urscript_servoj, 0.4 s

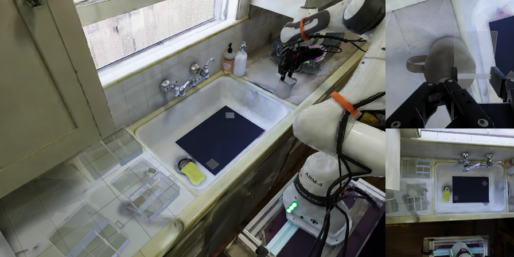R joints -81 39 35 -99 -27 129 -22, 424 -508 128, -1 2 -100, 22 98 1, 46. Camera -49 565 868, 51 -46 -73, -67 -74 0
servoj([-1.4071, 0.6848, 0.6181, -1.7234, -0.4767, 2.2473, -0.3776])
rq_move(122)

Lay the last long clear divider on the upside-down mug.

servoj([-1.3951, 0.7109, 0.6065, -1.7097, -0.4895, 2.2722, -0.3694])
rq_move(237)
